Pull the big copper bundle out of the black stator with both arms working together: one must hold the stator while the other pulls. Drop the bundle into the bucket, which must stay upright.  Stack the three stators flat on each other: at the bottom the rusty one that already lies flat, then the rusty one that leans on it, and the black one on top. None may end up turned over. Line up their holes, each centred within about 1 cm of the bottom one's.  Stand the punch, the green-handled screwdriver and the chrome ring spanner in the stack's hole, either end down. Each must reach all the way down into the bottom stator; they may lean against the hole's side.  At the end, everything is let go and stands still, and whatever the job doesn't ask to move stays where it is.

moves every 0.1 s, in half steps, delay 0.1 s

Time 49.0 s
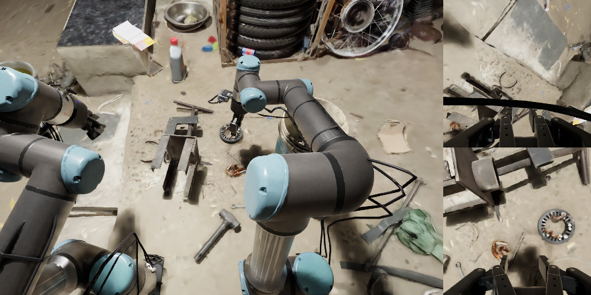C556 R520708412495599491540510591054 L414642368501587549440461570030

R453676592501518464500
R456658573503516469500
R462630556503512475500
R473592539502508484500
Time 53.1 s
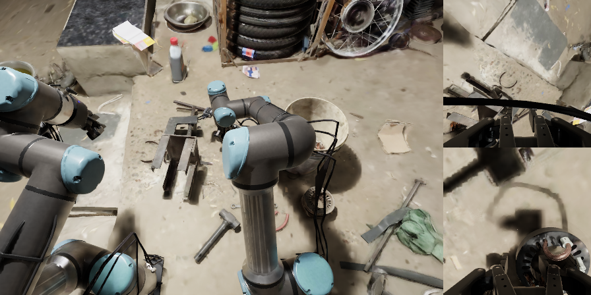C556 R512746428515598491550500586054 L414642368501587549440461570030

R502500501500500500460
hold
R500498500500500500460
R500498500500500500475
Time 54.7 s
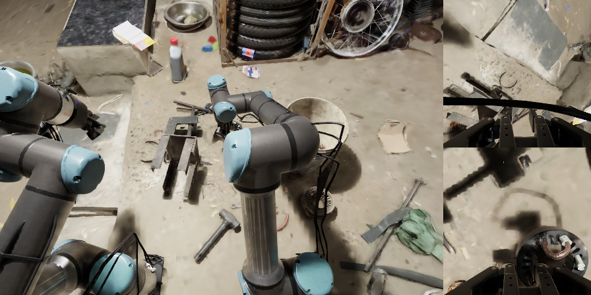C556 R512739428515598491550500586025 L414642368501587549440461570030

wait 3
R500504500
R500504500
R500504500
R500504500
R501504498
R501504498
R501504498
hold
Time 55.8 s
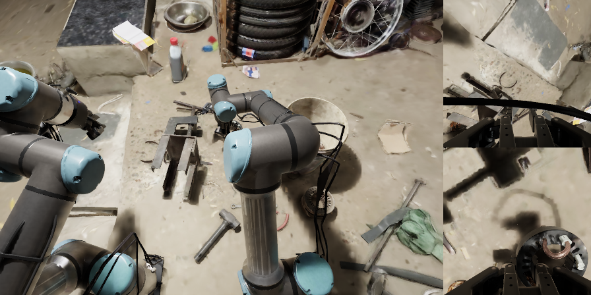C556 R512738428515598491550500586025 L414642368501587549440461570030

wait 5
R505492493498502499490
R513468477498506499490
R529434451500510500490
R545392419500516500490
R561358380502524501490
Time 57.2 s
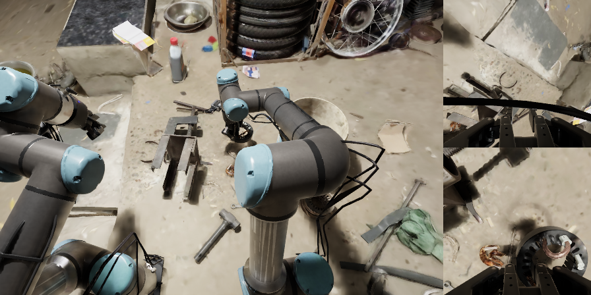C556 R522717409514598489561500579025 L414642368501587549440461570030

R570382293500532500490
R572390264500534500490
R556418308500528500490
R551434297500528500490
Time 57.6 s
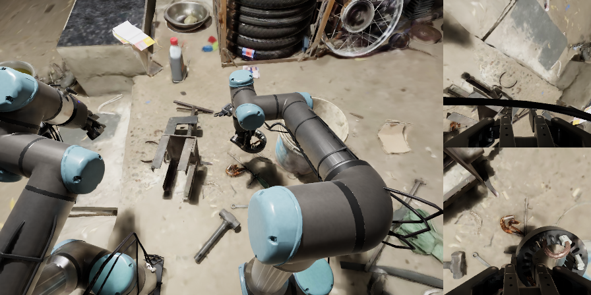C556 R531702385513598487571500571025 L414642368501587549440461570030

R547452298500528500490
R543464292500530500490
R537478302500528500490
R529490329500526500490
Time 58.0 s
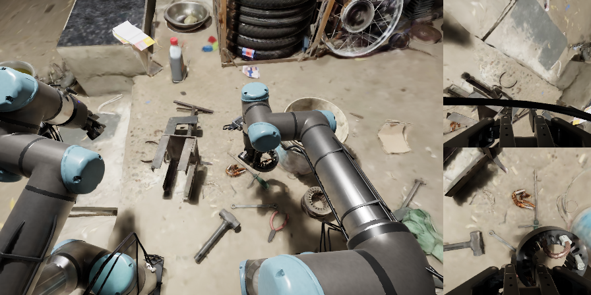C556 R536696364511598486577500563025 L414642368501587549440461570030

R520498371500520500490
R511502417502512501490
R507502452502508501490
R505502476
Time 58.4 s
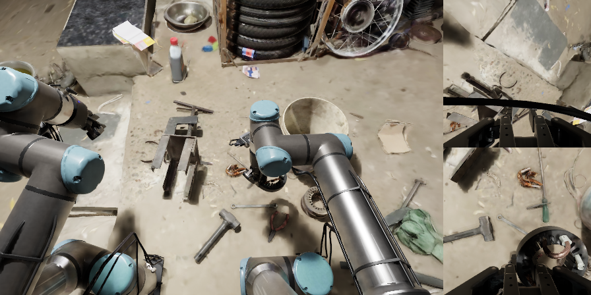C556 R539695345510598485583500555025 L414642368501587549440461570030

R502500488
R502500494
hold
R509506503
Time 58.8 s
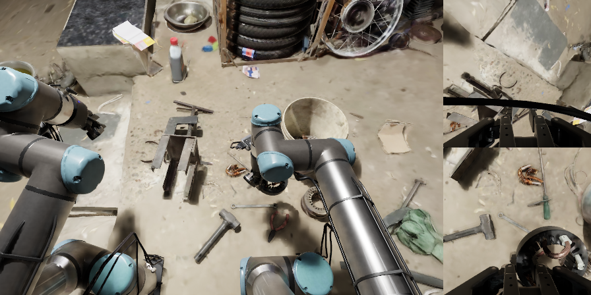C556 R540695342509598485584500554025 L414642368501587549440461570030

R533522514
R571546528
R615574540502502501490
R658600541
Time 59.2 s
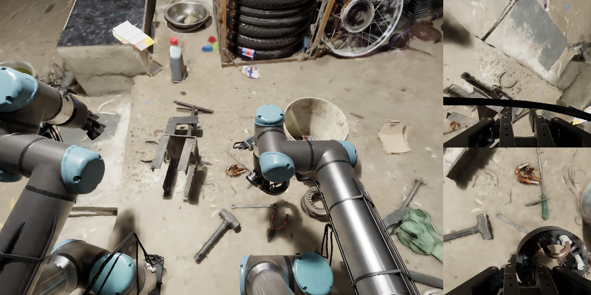C556 R543697343509598485584500554025 L414642368501587549440461570030

R693620533502506501490
R715632513
R722636488500506500490
R671604480
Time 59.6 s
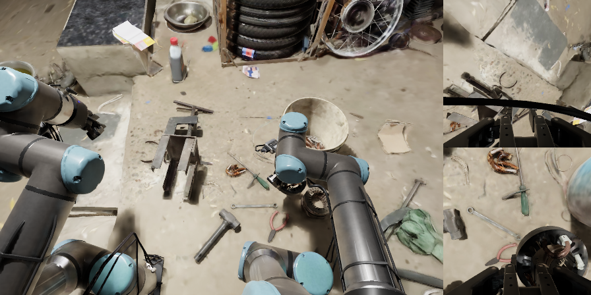C556 R564711348508599486585500552025 L414642368501587549440461570030

R659596463499504497490
R641586452
R626578446499504497490
R599562451
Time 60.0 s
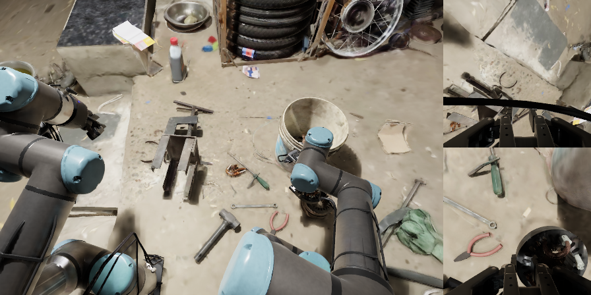C556 R583722345508599485586500551025 L414642368501587549440461570030

R566542465
R538526478
R521512489
R510506495
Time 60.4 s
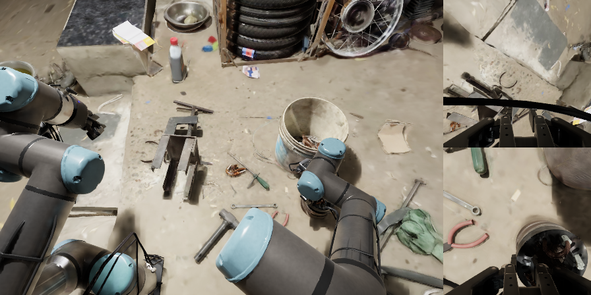C556 R594730339509598485587500550025 L414642368501587549440461570030

R505502498
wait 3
R502502501
R502504501
R502506501
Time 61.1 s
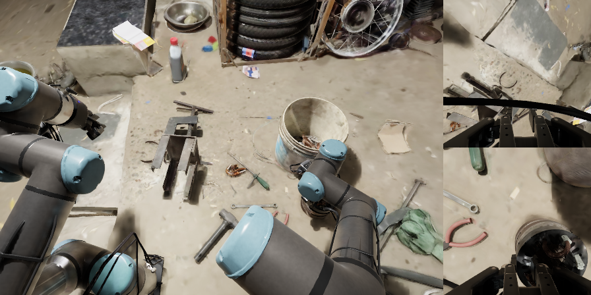C556 R595730339509598485587500550025 L414642368501587549440461570030

R502508501
R502508501
R500508500
R500508500
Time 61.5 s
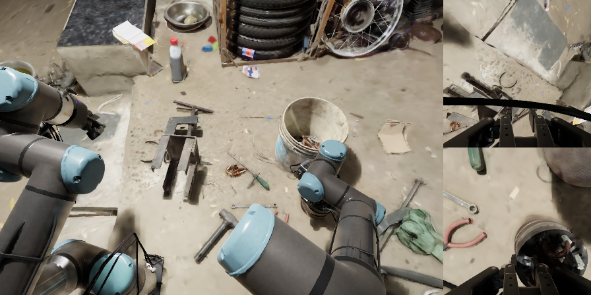C556 R595731339509598485587500550025 L414642368501587549440461570030

R500508500
R500508500
R500508500
R500508500
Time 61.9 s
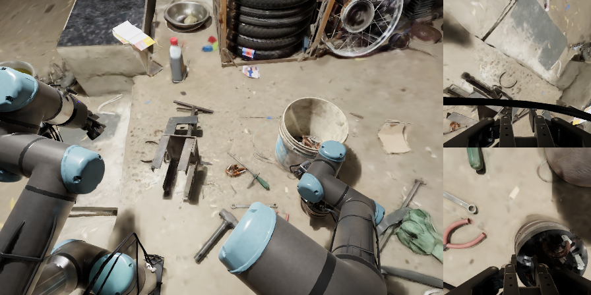C556 R595732339509598485587500550025 L414642368501587549440461570030

R500508500
R500506500
R500504500
hold
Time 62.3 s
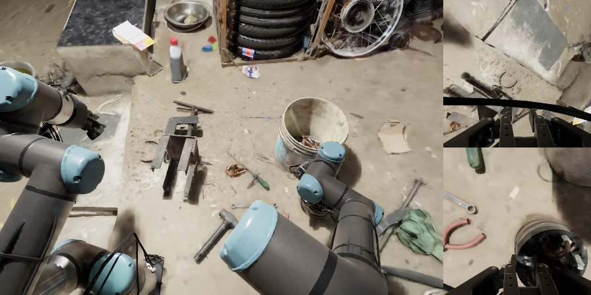C556 R595733339509598485587500550025 L414642368501587549440461570030

hold
hold
R500502500499500502521
R500502500499500502521
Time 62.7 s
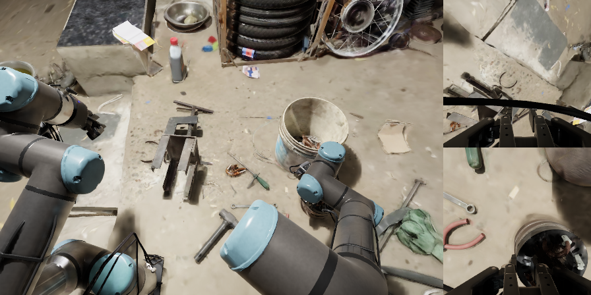C556 R595733339509598485587500550025 L414642368501587549440461570030

R499490502499500502521
R497476503500500500521
R496464505500500500518
R495456507
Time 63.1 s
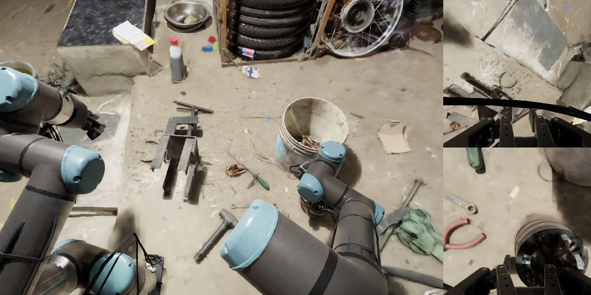C556 R595732339509598484587500550045 L414642368501587549440461570030

R495452509
R495458507
R498470506
R499480504
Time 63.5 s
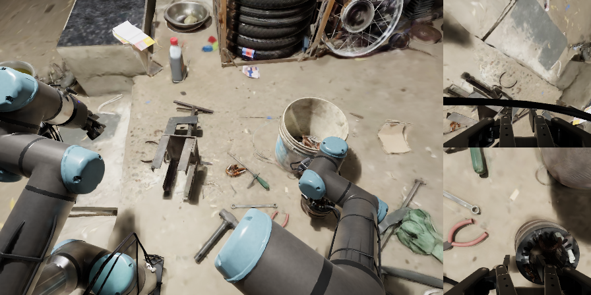C556 R595728340509598485587500550046 L414642368501587549440461570030

R499488502
R499494502
R499496502
R499496502
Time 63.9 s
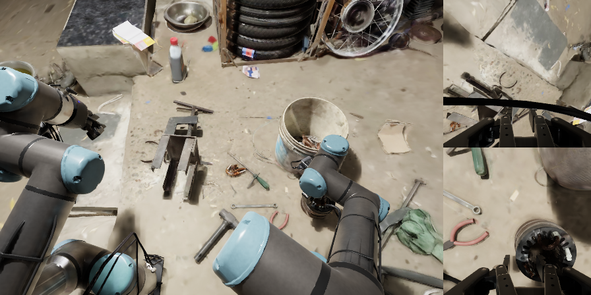C556 R595726340509598485587500550046 L414642368501587549440461570030

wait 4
R497498501
R494500504501504498500
R486500508502510494500
R480502514504516489500
R472502519506522483500
R463504525509528480500
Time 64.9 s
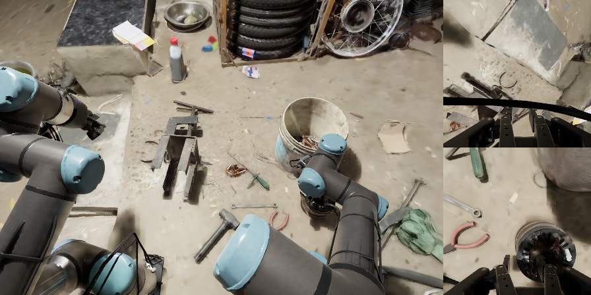C556 R593725341510598485588498547046 L414642368501587549440461570030

R454506528513532477500
R447506529515536476500
R441504532520540475500
R435504531522542474500
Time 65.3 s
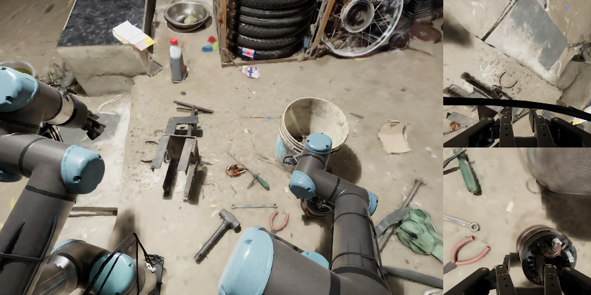C556 R588725345518598488593487535046 L414642368501587549440461570030

R431502532526542476500
R428502529530542477500
R426500526532542478500
R427500524532540482500
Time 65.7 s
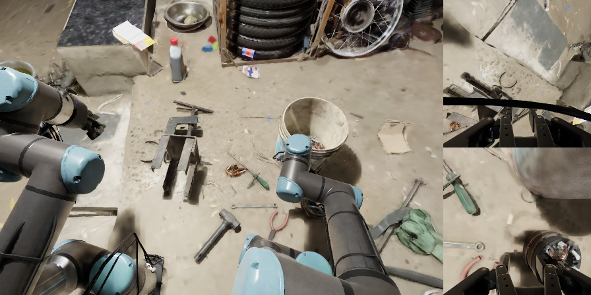C556 R581725349526596494595475516046 L414642368501587549440461570030

R430500521532538484500
R436500517530534488500
R444500513527530491500
R454500509524524494500
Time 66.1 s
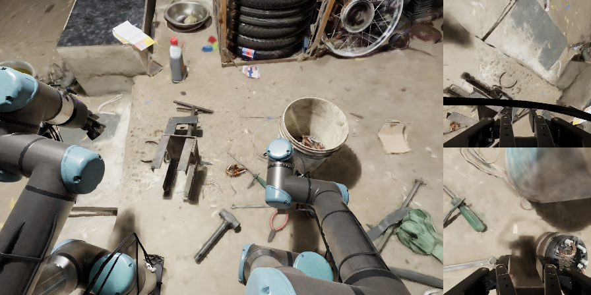C556 R573725351532595501595468499046 L414642368501587549440461570030

R466500505517518495500
R478500502511510498500
R489502500507506498500
R494502500
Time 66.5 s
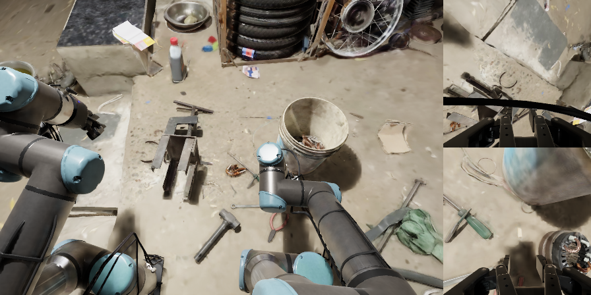C556 R568725353535593507593466486046 L414642368501587549440461570030

hold
hold
hold
R498504499
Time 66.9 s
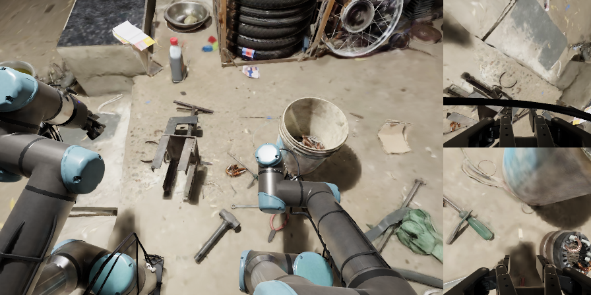C556 R567725353535593508593466485046 L414642368501587549440461570030

R493508508504506500500
R481514516511512498500
R468522529520518497500
R454530538529526498500
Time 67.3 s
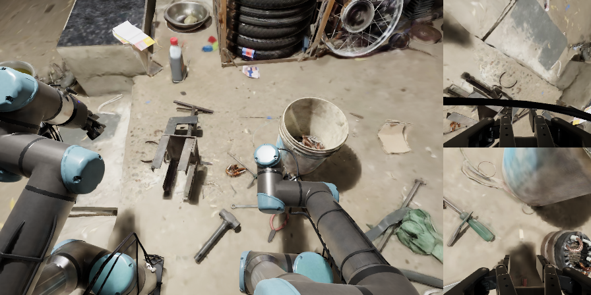C556 R566725354536593509592466483046 L414642368501587549440461570030

R438536546537532499500
R424542549544536501500
R412546547549540505500
R404548541552542509500
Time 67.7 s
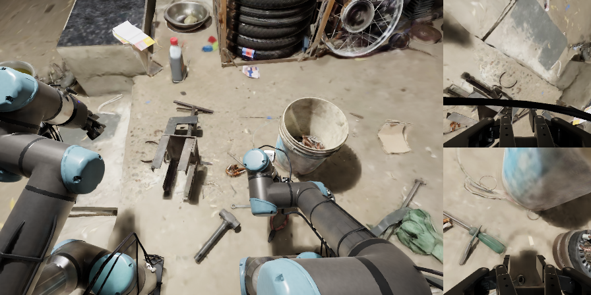C556 R560729359538591518589469467046 L414642368501587549440461570030

R400548534553542511500
R399546525552540515500
R405542516549536516500
R414536509542532518500
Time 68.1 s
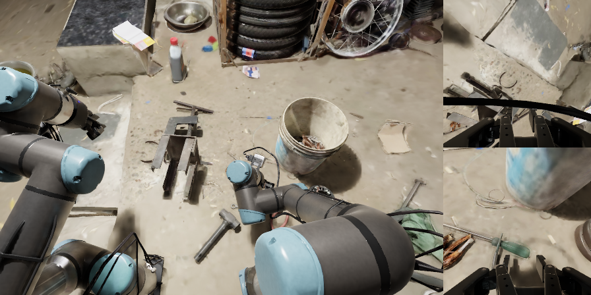C556 R548735364539587531582482446046 L414642368501587549440461570030

R428530503537526516500
R446522501527520514500
R466516500518512509500
R481510499509508505500
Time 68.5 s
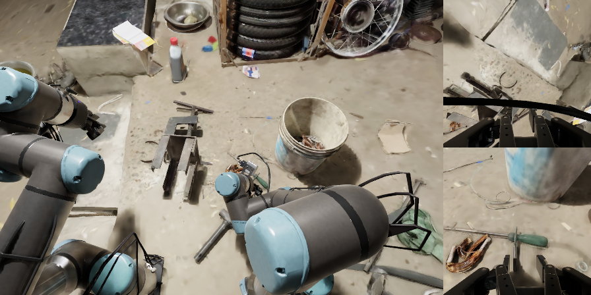C556 R539738364537584540576497435046 L414642368501587549440461570030

R492506499504504501500
R496502499
hold
hold
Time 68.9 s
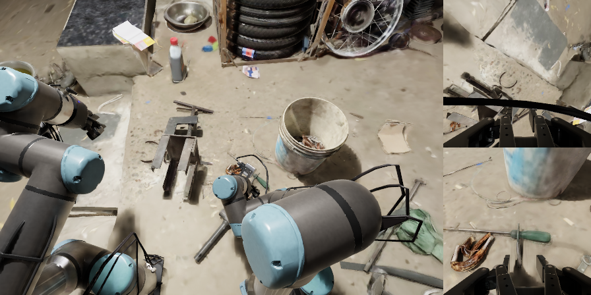C556 R537739364537583541575500433046 L414642368501587549440461570030

hold
hold
hold
R500506504500500500485
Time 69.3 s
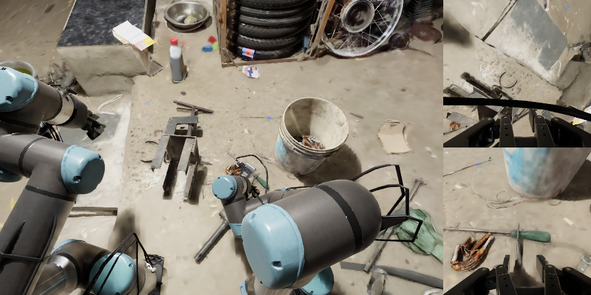C556 R537739364537583541574500433046 L414642368501587549440461570030

R502510507500500500485
R503516510500500500485
R504516512
R504516512501500503495
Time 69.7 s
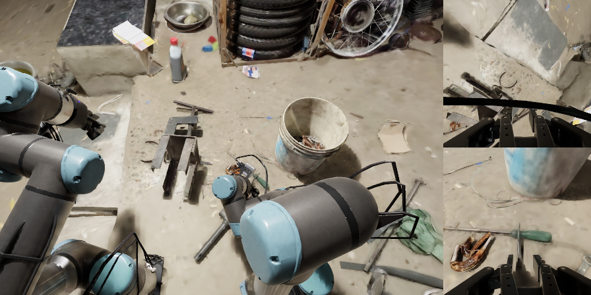C556 R537740365537583541575500433036 L414642368501587549440461570030

R505516510
R505514510
R504514508
R504514506
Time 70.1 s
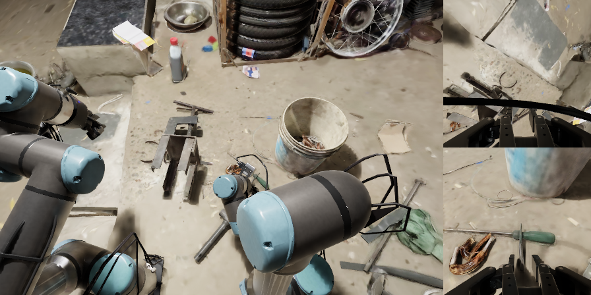C556 R537742366537583542575501433031 L414642368501587549440461570030

R505512504500502500500
R503512503
R503510503
R502508505
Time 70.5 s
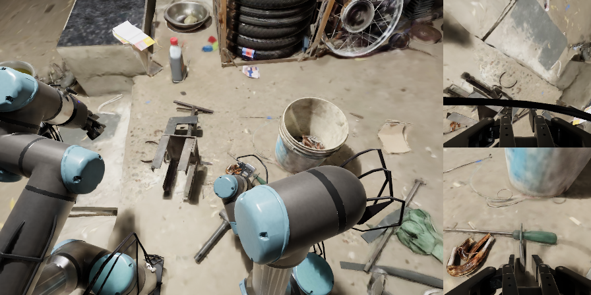C556 R538743367537583542574500433031 L414642368501587549440461570030

R502508505
R504508506
R504508506
R504506506
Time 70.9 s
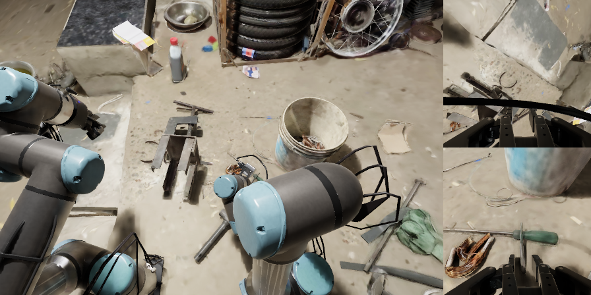C556 R538744367537583541574500433031 L414642368501587549440461570030

R502506505
R502506505
R502508505
R502508505
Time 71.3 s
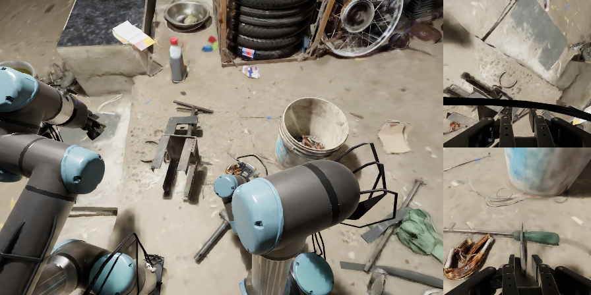C556 R538745368537583541574500433031 L414642368501587549440461570030

R502506505
R501504503
hold
hold
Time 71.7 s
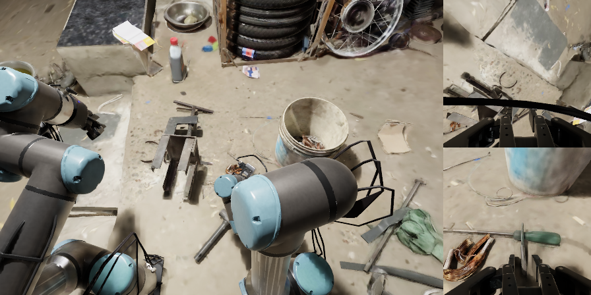C556 R538746368537583541574500433031 L414642368501587549440461570030

hold
R502500501500502500469
R502500501500502500469
R502500501500502500469
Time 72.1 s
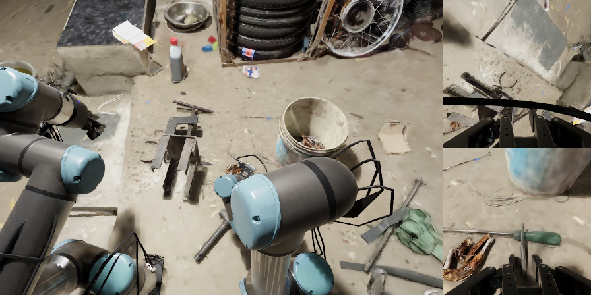C556 R538746368537583541574501433031 L414642368501587549440461570030

hold
R502500501500500500481
R500500500500500500493
R500488500500500500493
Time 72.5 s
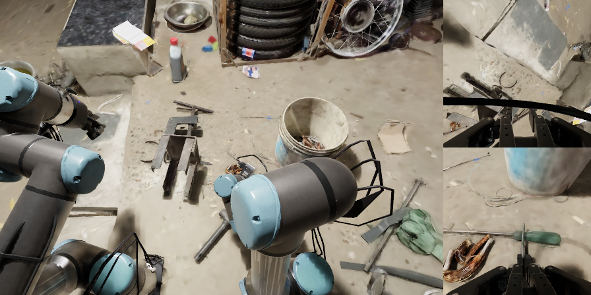C556 R538746368537583541574501432007 L414642368501587549440461570030

R500476500500500500493
R500464500
R500456500
R500452500
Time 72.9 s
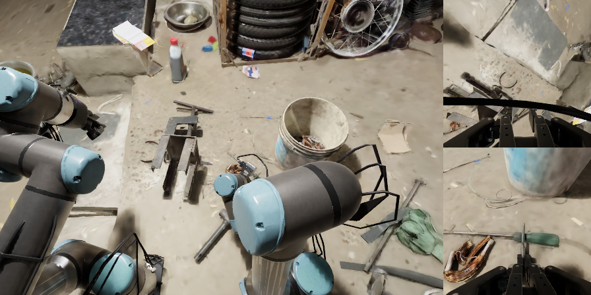C556 R538744368537583541573500432007 L414642368501587549440461570030

R500452500
R500464500
R500476500
R500486500
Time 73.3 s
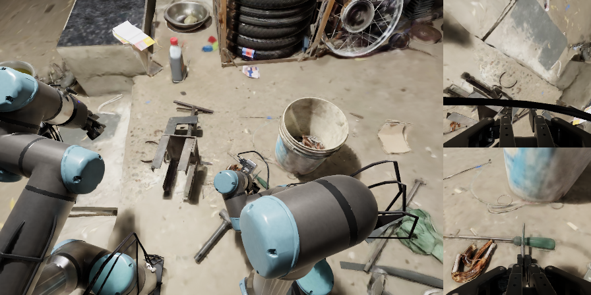C556 R538739368537583541573500432007 L414642368501587549440461570030

R500492500
R500496500
hold
hold
